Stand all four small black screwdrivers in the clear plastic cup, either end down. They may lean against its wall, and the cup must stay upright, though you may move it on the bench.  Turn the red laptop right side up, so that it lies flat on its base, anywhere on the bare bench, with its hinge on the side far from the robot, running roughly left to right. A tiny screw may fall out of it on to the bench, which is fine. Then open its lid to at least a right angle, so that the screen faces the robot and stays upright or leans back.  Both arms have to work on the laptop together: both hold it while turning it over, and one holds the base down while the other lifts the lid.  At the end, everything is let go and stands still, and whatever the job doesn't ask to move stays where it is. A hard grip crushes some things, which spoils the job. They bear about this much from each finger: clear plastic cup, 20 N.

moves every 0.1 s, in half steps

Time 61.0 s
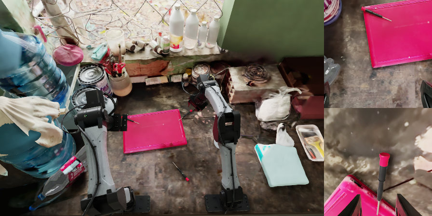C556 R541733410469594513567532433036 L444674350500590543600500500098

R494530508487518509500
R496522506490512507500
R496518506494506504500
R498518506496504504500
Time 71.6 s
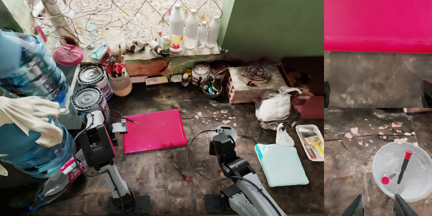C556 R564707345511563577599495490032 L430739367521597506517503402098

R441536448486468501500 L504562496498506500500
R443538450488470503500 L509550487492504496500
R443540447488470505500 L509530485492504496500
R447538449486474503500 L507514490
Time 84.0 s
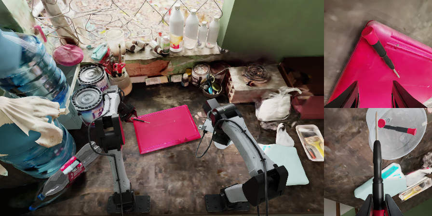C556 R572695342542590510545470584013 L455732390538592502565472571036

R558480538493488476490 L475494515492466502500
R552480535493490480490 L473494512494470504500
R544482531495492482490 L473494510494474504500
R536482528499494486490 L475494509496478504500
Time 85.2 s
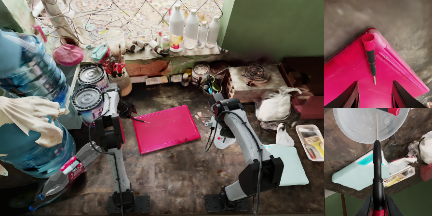C556 R582693348555583508535468588013 L456731395541591506531480593036

R502494504 L474496506498482506500
L474496504500488506500
L474496504502492506500
L474496504502494506500
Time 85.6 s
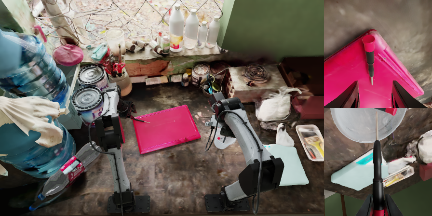C556 R582692349555583509534468588013 L455731396541591507527481594036

L476496503502496506500
L484496503502498506500
L490498501
L496498502
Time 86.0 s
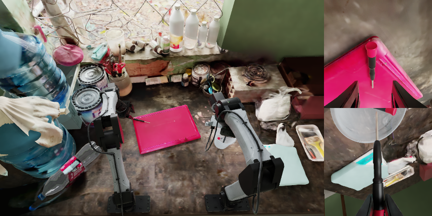C556 R582692349555583509534468588013 L453731396539592508525481595036

L498496500
L498496500
L500496500
L500496500
L500496500
L500496500
L500496500
L500496500
L500496500
L500496500
hold
L502496500
L500496500
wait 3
R499530510492500502490 L506516504
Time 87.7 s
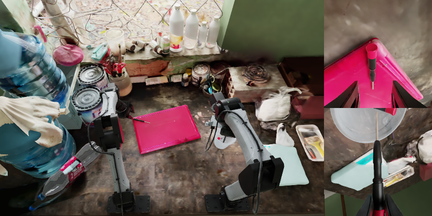C556 R582692349555583509535468588013 L452731396538592508526481595036

R501558518482500503490 L510538507500504500500
R499556514482500503490 L512540501
R496568506476500503490 L515552489492504498500
R492578504474498504490 L517564485490502497500
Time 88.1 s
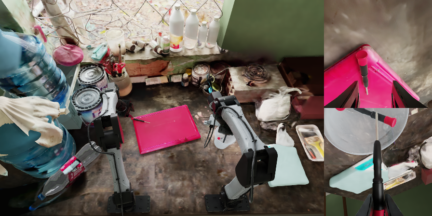C556 R582700354555583504535473590013 L452733399537592513526476594036

R494576502474498504490 L517562483488502497500
R492582500472498506490 L519560481486502497500
R492584502472500506490 L519562483488502497500
R492576498474500506490 L519562483486502497500
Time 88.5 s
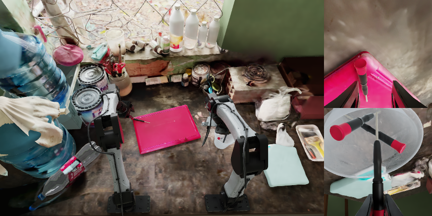C556 R582711357554584494535484592013 L452736400537592514526475593036

R492570494476500507490 L519564479484502497500
R492558494480500507490 L517564481484502497500
R495544490484500505520 L515564479484502497500
R495530486488500505520 L517564477484502497500
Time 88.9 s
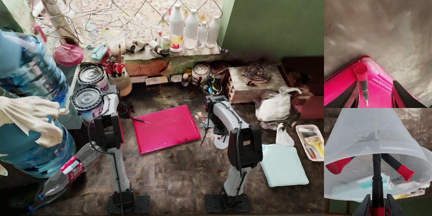C556 R582718359554584488536490593024 L452738400537592514526475593036

R495516486492500504515 L515558477486502497464
R495514486492500504500 L515554479486502497464
R495514486492500504500 L517550479484502497488
R495514486492500504500 L517548479486502497500
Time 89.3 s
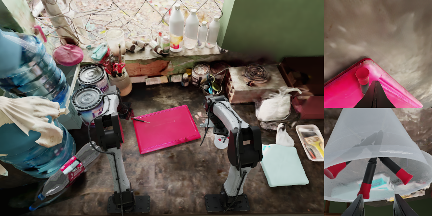C556 R581718359553584488536491593032 L452739400537592514526475593000

R497514486494500504500 L515546479486502497500
R497512488494500502500 L515546479486502497500
R499478484504500500500 L515538483486502497500
R501444480514500499500 L511524487490502497500
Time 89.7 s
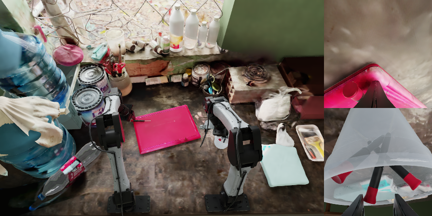C556 R581719357552584486536494593032 L453743398538592510527479594000

R503442482516500499500 L504510492
R503420482526500498500 L506482492
R505412478528500496500 L506456492
R512414475530506498539 L514430497502502500500
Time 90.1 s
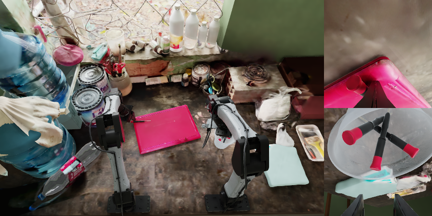C556 R582709353551586494536485592041 L454741395539592505527484595000

R517422477534512498538 L521412511512506503500
R523448483530522500519 L542406507522514505500
R527466484528530504500 L558398505534524508500
R529480486522530503500 L554402501534524508500
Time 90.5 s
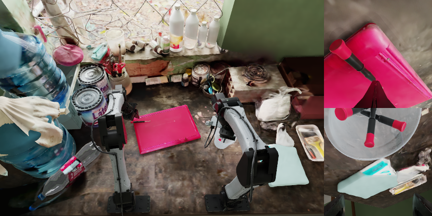C556 R585702351550587500544475586069 L462734395538592506534479592000

R525486485524530507500 L556414493532526508500
R523486487525532510500 L557428487530526508500
R521486489523530509500 L553438485526524508500
R521486491525532510500 L557430483530528508500
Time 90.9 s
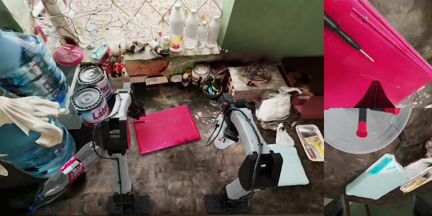C556 R589702350547589500556471577069 L472727392538592512547470583000

R521488491525532512500 L559426485531528510500
R519488491525530512500 L553428485529526510500
R519488489525532512500 L559428487532528508500
R519488489527532512500 L559430485532528508500
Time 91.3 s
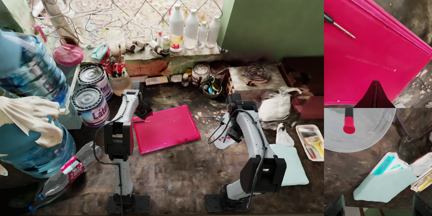C556 R593702348542591501569468565069 L483720390537591517559463571000

R519488491525530510500 L553434485530526508500
R519488491525532510500 L557432483530526508500
R519488491525534512500 L559432484532528508500
R519488491523532511500 L555438483530524508500
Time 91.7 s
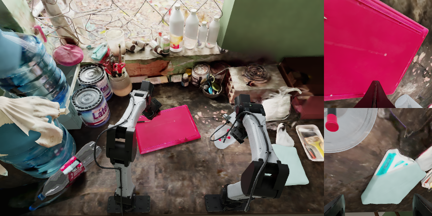C556 R597702347538593503579466551069 L494715388537590522570457557000

R519486491525532512500 L557438483532526508500
R519488491525532512500 L561438482532526508500
R516488493523530509500 L553440483530524508500
R516488493525530510500 L557440481530526508500
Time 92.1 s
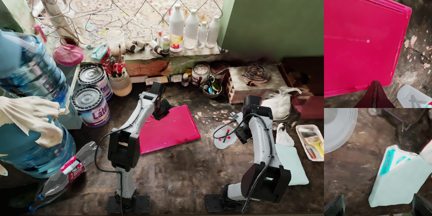C556 R601702346534594506587466536069 L506710385538588526578454541000

R518488493525532510500 L559440484532526508500
R517486491523530509500 L555442485532524508500
R516486493525532510500 L559440484532526506500
R516488493525532512500 L561436484534526506500
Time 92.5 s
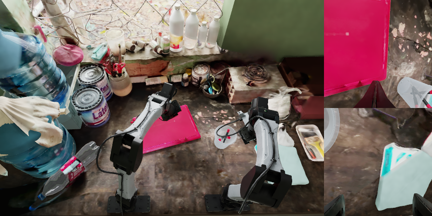C556 R604702345530595510593468519069 L517707382539587530585453525000

R516488493523530511500 L555438485532524506500
R516488493525532512500 L559434487534526504500
R516486493527532512500 L563426492538526504500
R514486493525530510500 L558424493536524502500
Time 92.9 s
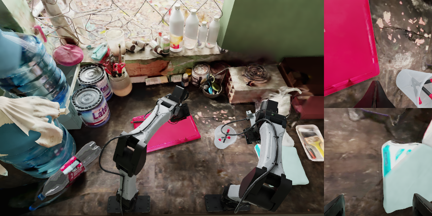C556 R608702343527595514596472502069 L528706378541585532589455507000

R514486495525530510500 L566420494538526502500
R516486495525532512500 L568422496538526502500
R516488495523530509500 L564428498536524502500
R516486495523532509500 L568438496534526502500
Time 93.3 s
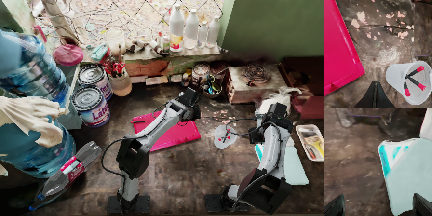C556 R612702342525595518596478486069 L540699375545581538589456488000

R516486495525532512500 L570448498534526504500
R516484495523530509500 L566458500532524504500
R516484495525530510500 L570464496530526506500
R516484497525532510500 L572464496532526506500
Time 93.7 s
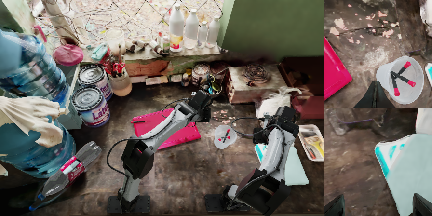C556 R616701341523595523594484470069 L551697372549578540587461470000

R514486495523530509500 L568462498530524506500
R506486498520522507500 L570464496532526506500
R500486500514512505500 L574464496532526504500
R496484502512508501500 L568466496530524504500
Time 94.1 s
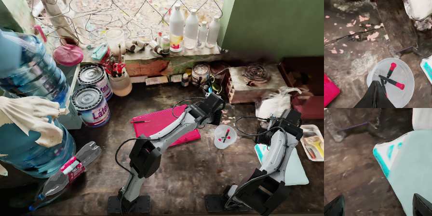C556 R618702340521594526592490461069 L564695369552574542583468453000

R498484504510506499500 L572466494530526504500
R498484502508506498500 L572464496532526504500
R498484502508506498500 L568464498530524504500
R498486502506504498500 L546468501524516501500
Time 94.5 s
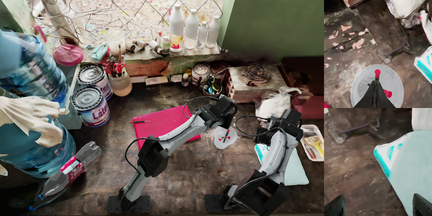C556 R617700340522593528591491459069 L575695367556571542576476439000

R500492502 L536470502522514501500
R500496502 L532468504520512501500
L536466504520512499500
L534468500518510499500
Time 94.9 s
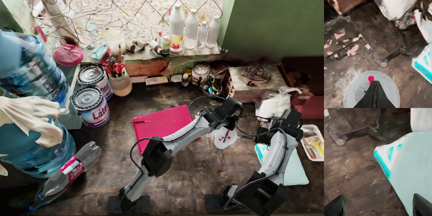C556 R617700341522593529590491458069 L580694366558570543572481433000

L526472502514508499500
L522472503514508499500
L520472503512506499500
L520474503512506499500
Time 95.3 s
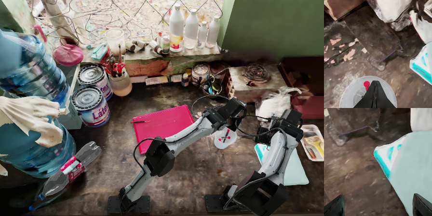C556 R617700341522593529590491458069 L584693366559568543569484430000

L520474501512506501500
L514476503510506501500
L508476504510504499500
L504476506508502498500
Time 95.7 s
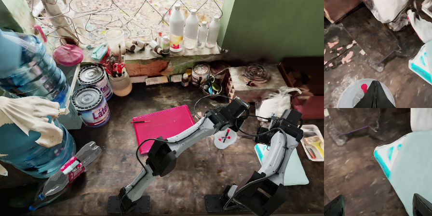C556 R617700341522593529590491458069 L586693365560568542567486427000

L502476506506500496500
L502476504506500496500
L502476506506500496500
L502476504506500496500
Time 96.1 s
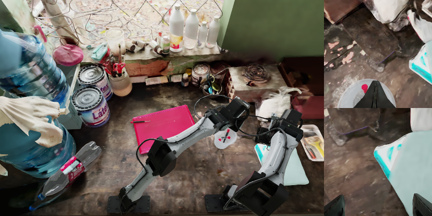C556 R617700341522593529590491458069 L586693366560568543567487427000

L502478504506500496500
L502484502
L500488500
L500490500
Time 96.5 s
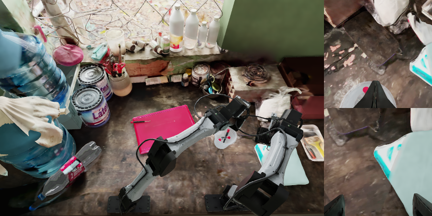C556 R617700341522593529590491458069 L586692366560567544567488427000

L500490498
L500492498
L500492498
L500492498
L498492500
L498492500
L498492500
L498494500
L498494500
L498494500
L498494500
L498494500
L498494500
L498494500
L498494500
L500496498
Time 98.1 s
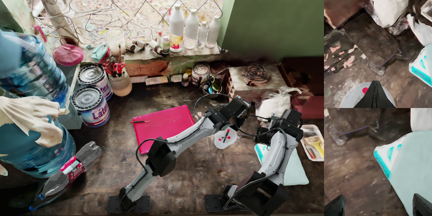C556 R617700341522593529590491458069 L586691366561566544567488427000

hold
hold
hold
L472510506490488497536
L443520513482474495536
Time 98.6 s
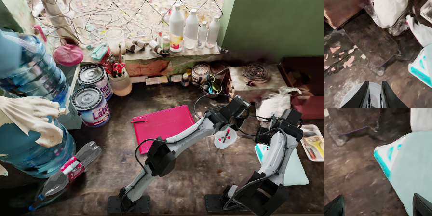C556 R617700341523593529590491458069 L585690365561566545568486428025

L445522511480476497521
L433532520476468495500
L422546525472464494500
L433550520474468498500
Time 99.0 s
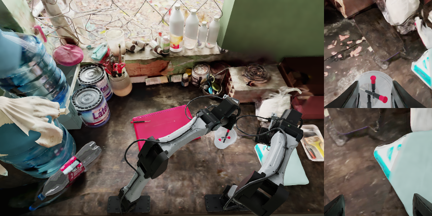C556 R617700341523593529590491458069 L575691367557568546576477439035

L431546522474466496500
L425546520472464494500
L435542516476470497500
L431540520474466494500
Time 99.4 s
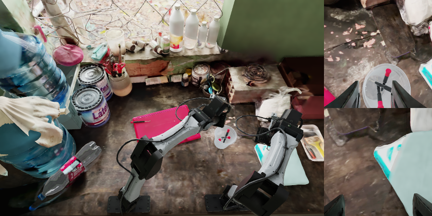C556 R617700341523593529590491458069 L565694369552571548584469454035

L427544516472464494500
L439544512474470496500
L433544516472468494500
L425550514470466494500
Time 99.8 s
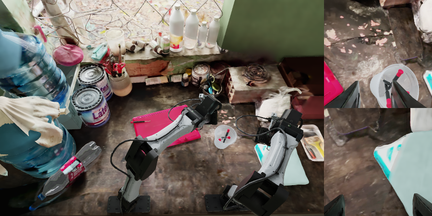C556 R617700341523593529590491458069 L556697372547573549588463471035

L435548508472470496500
L431548508472468494500
L426552506468466494500
L436548504472472496500
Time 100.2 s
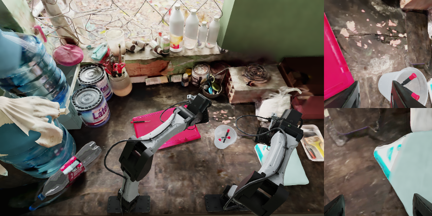C556 R617700341523593529590491458069 L545700375542577548590457490035

L431548508470470494500
L426552506468468494500
L436550502470472496500
L432552504470470494500
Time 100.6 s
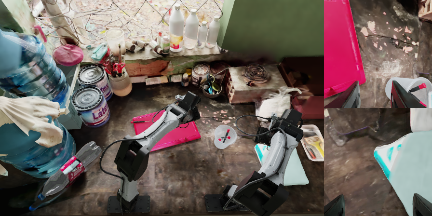C556 R617700341523593529590491458069 L536703377538580546588454507035

L428552502468466492500
L438550498470472494500
L432548502468470494500
L428552500466468492500
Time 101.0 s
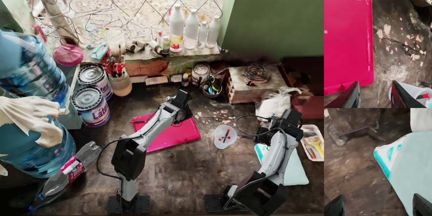C556 R617700341523593529590491458069 L526706379535583543584452525035

L438548498470472494500
L434550498470470494500
L430550498468468492500
L440548494470472494500
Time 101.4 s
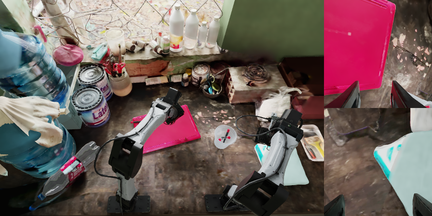C556 R617700341523593529590491458069 L515709381531586539577453543035

L432550498468470492500
L430552498466468492500
L442550497470472494500
L438554498468470492500
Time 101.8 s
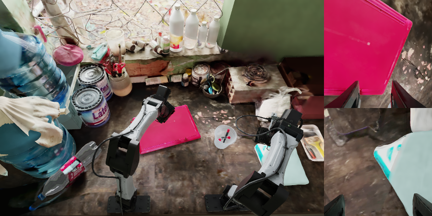C556 R617700341523593529590491458069 L505710383529589536567454558035

L432560498464468492500
L442560497468472492500
L440564502466470492500
L438570502462468492500
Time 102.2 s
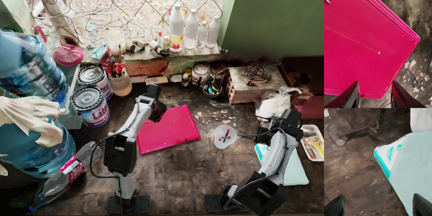C556 R617700341523593529590491458069 L495713384528591531556458571035

L448568501464472492500
L443560511468470492500
L439554512467468490500
L449550511471472490500
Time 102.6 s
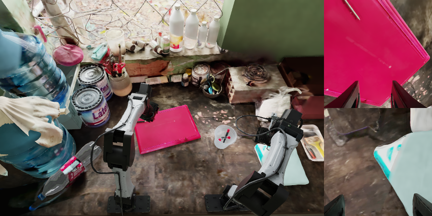C556 R617700341523593529590491458069 L485717386526593524543466584035

L441556511469470490500
L437558508467466488500
L449552507471472490500
L444556507469468490500
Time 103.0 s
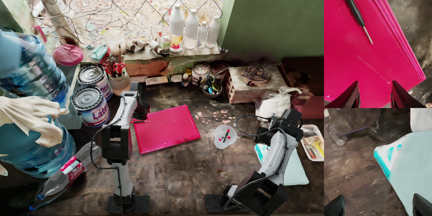C556 R617700341523593529590491458069 L475720388527595519528473592035

L439556508467466488500
L451554507473472488500
L445556507471470488500
L452552503471472488500
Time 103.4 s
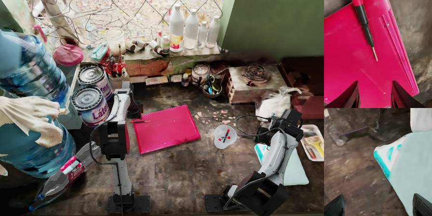C556 R617700341523593529590491458069 L466722390528595514514482597035

L451552507471472488500
L464550500475478490500
L472550498477480491500
L478546497479482491500
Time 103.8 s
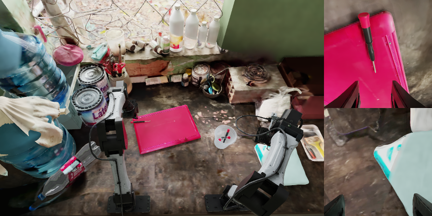C556 R617700341523593529590491458069 L460724392529595511504488599035

L474546498479482491500
L474548496479484491500
L478548497480486493500
L482548495480486493500
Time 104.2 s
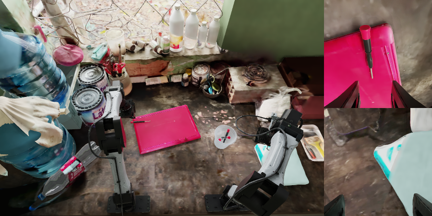C556 R617700341523593529590491458069 L456725393530595509498491600035

L484546493481486491500
L482546493479486491500
L484546493480488493500
L492544494482492493500
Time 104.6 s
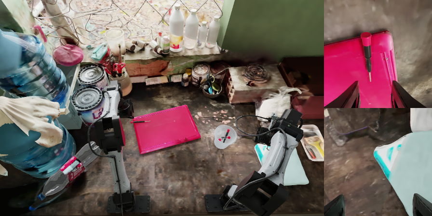C556 R617700341523593529590491458069 L454726393530595508494494600035

L496542492484494493500
L499542490484494493500
L499542490484494493500
L499542490484494493500
